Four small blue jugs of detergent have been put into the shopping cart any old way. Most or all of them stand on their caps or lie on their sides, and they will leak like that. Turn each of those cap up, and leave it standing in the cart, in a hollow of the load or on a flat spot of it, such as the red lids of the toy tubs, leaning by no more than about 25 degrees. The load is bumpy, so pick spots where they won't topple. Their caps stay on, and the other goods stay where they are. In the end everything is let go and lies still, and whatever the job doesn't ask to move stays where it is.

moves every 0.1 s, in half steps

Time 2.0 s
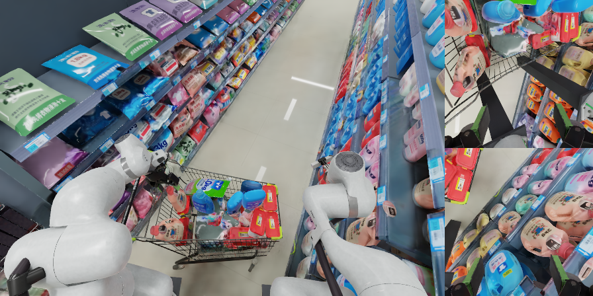C551 R615705356532593518587464533088e569630227 L443738375543589485588455487088e426621281

R487532580484464494500 L550546524482508469500
R481536582484462494500 L552546525483506466500
R483536577486464493500 L550540524486506467500
R477540578486464493500 L551538526488504468500
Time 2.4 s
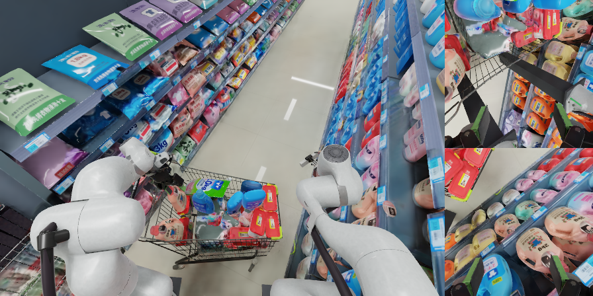C551 R611711365531594516579465550088e572625238 L451746377556580477580441489088e429623295

R473544579486462493500 L552536525487504466500
R473544577487464495500 L552530525490504467500
R470548576487462495500 L551528526489502465500
R466552576488462497500 L549526527491502465500
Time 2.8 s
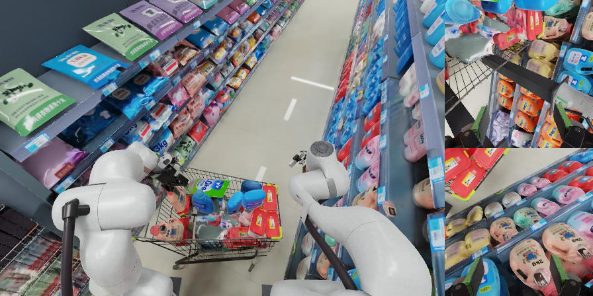C551 R605719374530594515569468565088e574622250 L459751379567569473570429491088e431627307

R465552574488462497500 L547522528491500465500
R459556570488462497500 L545520528493498464500
R456558569488462499500 L546516530495498463500
R452560569488462499500 L546514530497498462500
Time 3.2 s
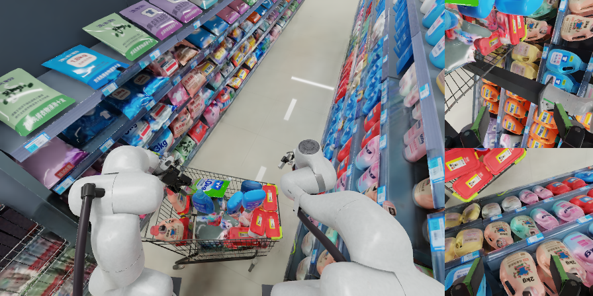C551 R598728381528595514555472578088e575621262 L466754381578556471557418495088e433633317

R467542554491472500500 L533506525496498471500
R463542549492474501500 L531504526497496473500
R456546550493472503500 L534498529498496470500
R446554552492468506500 L540496531498494466500
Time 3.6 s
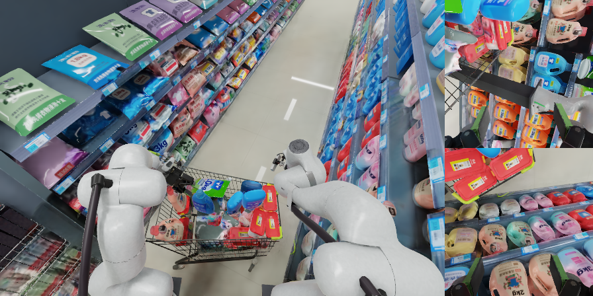C551 R592735387527595513544475586088e574621271 L471756384585545472546411497088e433637324

R454544544493474505500 L531498526499496472500
R451550543492474506500 L527498527500494470500
R445554544492472506500 L529496531500494470500
R437560545492468506500 L532492534500492465500
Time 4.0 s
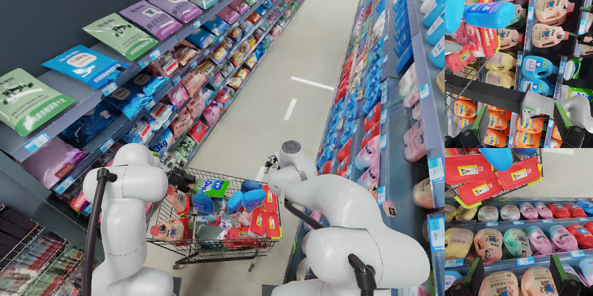C551 R586743391524596513532480593088e572622280 L475756386591533474534406499088e432642330

R447548538493476505500 L525494528501494471500
R446554537494476507500 L524492531501492471500
R446560537492474508500 L523490533502490469500
R440568537492470508500 L525486537501488467500
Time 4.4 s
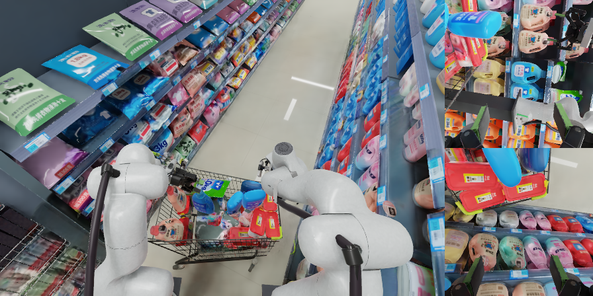C551 R578752394520597512520484597088e570624288 L479756390595522478522403500088e431646334

R451556532494476507500 L520488531501492471500
R448560531492476508500 L519488533501492471500
R447564530493476509500 L518484536502490469500
R441572530493472509500 L520482541503488466500
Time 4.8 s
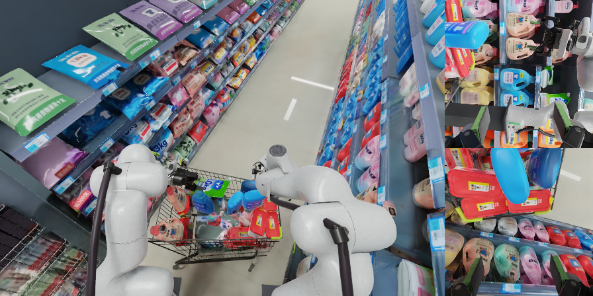C551 R571761396516598510509489599088e568627296 L483755393598510482510401501088e430651338

R453560527495478509500 L514484533503490472500
R451564523496478511500 L509490525503494481500
R449568522494478511500 L503490516501496488500
R446570521495476513500 L501488513502496490500
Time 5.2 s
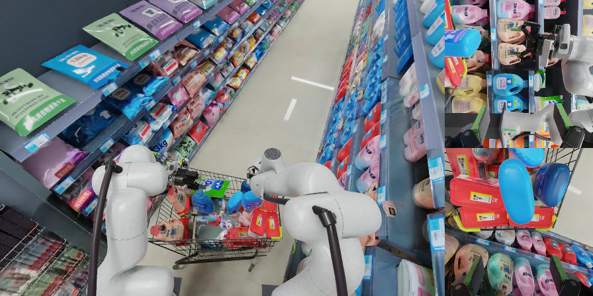C551 R564771398511599508498492600088e566631304 L484755396599503485503400501088e428654341

R457560521496480511500 L500486511501498493500
R461554521496482511500 L500488509501498493500
R467546519498484510500 L499492507502498495500
R468540516498486510500 L500496504
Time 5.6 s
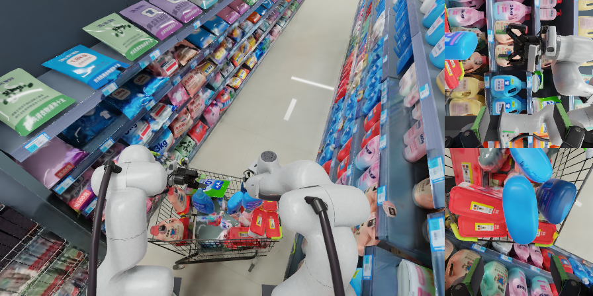C551 R559779398507600506490495599088e565634311 L484753397599501486501400500088e428654341

R470534515500488509500
R473528514500490509500
R478522514501492508500
R482518514501492506500
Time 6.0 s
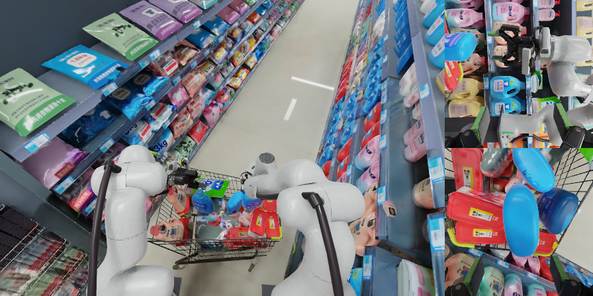C551 R555783398505600505485496599088e565637314 L484753397599500486500400500088e427655341

R484516514501492506500
R481516512501492506500
R481518512501494506500
R484514514501496506500
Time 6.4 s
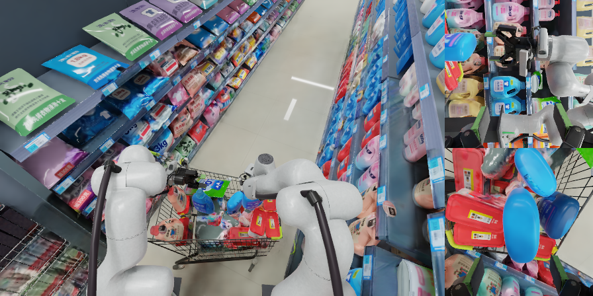C551 R554786398504600504482497598088e565638315 L484753397599500486500400500088e427655341

R488510512501496506500
R492504512501498506500
R495502513502498505500
R494500511
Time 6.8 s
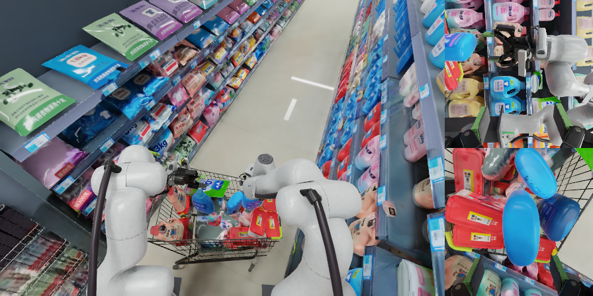C551 R553786399503600504482497598088e565639316 L484753397599500486500400500088e427655341

R494500511
R493502509
R496502506
R497502503
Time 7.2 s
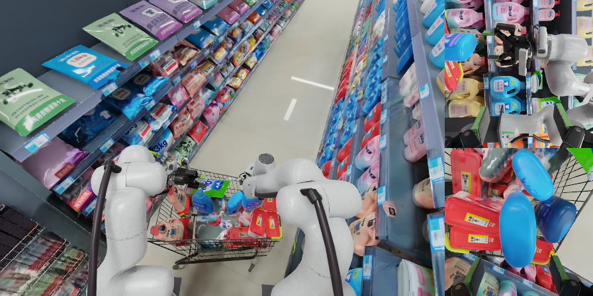C551 R553786400501600505481495598088e566639317 L484753397599500486500400500088e427655341

hold
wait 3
R500508500
R501518502
R499538503500498500500
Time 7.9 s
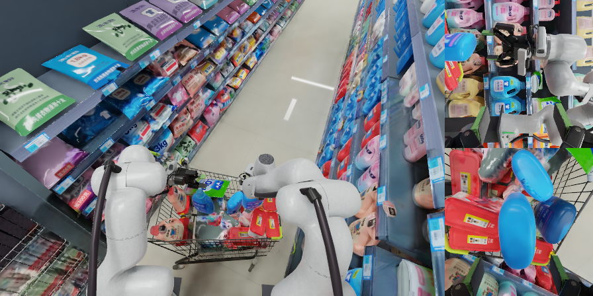C551 R552788400501600505481495598088e566640318 L484753397599500486500400500088e427655341

R498554505
R498560505
R501560506499496498500
R503554507
